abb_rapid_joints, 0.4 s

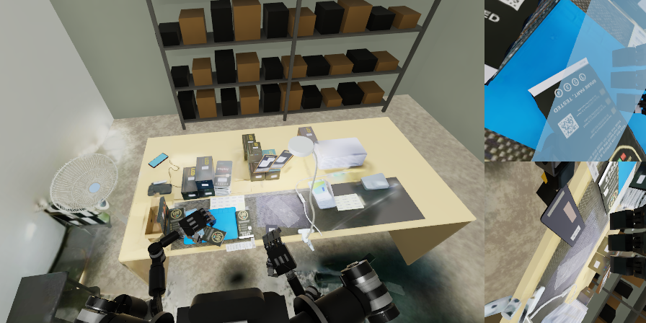R joints 100 -57 -152 -71 65 -70 -65, 371 -207 61, 57 -18 -80, -76 26 -59, 79, tips -109 -53 139, -134 -142 138, -108 -162 137, -84 -181 130. L joints -93 -83 -122 74 -85 -67 -67, 522 176 22, 6 12 -99, 95 -30 2, 83, tips -106 50 141, -138 148 133, -110 165 136, -85 184 129. Camera -127 -38 1317, 68 -4 -73, -10 -99 -3
T_ROB_R: MoveAbsJ [100.4,-56.8,-152.3,-71.1,65.0,-69.8,-65.1], vmax, fine, tool0;
T_ROB_R: g_MoveTo 78.6;
T_ROB_R: Set_thumb [-109.5,-53.1,138.8];
T_ROB_R: Set_index [-133.6,-141.9,137.6];
T_ROB_R: Set_middle [-108.5,-161.8,137.5];
T_ROB_R: Set_ring [-83.7,-180.6,129.9];
T_ROB_L: MoveAbsJ [-93.4,-82.6,-121.9,74.2,-84.8,-67.2,-67.2], vmax, fine, tool0;
T_ROB_L: g_MoveTo 82.7;
T_ROB_L: Set_thumb [-106.2,50.3,140.8];
T_ROB_L: Set_index [-138.2,147.9,132.9];
T_ROB_L: Set_middle [-110.1,165.1,136.5];
T_ROB_L: Set_ring [-84.9,183.8,129.3];

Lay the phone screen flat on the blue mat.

T_ROB_R: MoveAbsJ [98.9,-56.4,-151.1,-61.3,52.1,-74.4,-53.6], vmax, fine, tool0;
T_ROB_R: g_MoveTo 70.8;
T_ROB_R: Set_thumb [-109.5,-54.9,137.8];
T_ROB_R: Set_index [-128.3,-135.7,137.8];
T_ROB_R: Set_middle [-103.3,-155.2,137.6];
T_ROB_R: Set_ring [-78.8,-174.0,130.0];
T_ROB_L: MoveAbsJ [-93.9,-84.4,-120.3,83.3,-79.5,-66.4,-76.5], vmax, fine, tool0;
T_ROB_L: g_MoveTo 82.1;
T_ROB_L: Set_thumb [-106.7,50.3,140.7];
T_ROB_L: Set_index [-138.4,148.1,132.9];
T_ROB_L: Set_middle [-109.5,164.3,136.5];
T_ROB_L: Set_ring [-85.1,184.1,129.3];
